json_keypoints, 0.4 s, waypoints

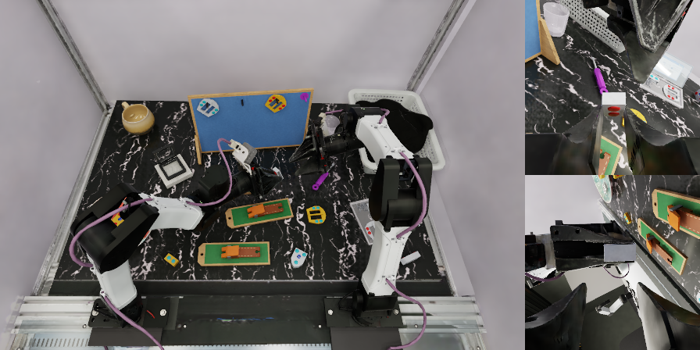R 352 -133 195, -5 92 -39, -16 -40 -90, 49. L 335 -75 162, 55 -84 -3, -77 -52 36, 19. Camera -124 -21 889, 54 -2 -84, 0 -100 2
{"right": {"points": [358.9, -243.0, 242.5, 357.8, -119.1, 226.5, 346.9, -146.5, 164.1]}, "left": {"points": [269.4, 25.1, 165.3, 320.2, -85.3, 169.1, 350.5, -64.9, 154.9]}}

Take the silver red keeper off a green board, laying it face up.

{"right": {"points": [360.8, -248.3, 234.8, 356.2, -124.6, 218.9, 345.1, -151.9, 157.0]}, "left": {"points": [268.8, 24.6, 166.6, 323.3, -83.1, 169.2, 344.8, -69.0, 159.2]}}
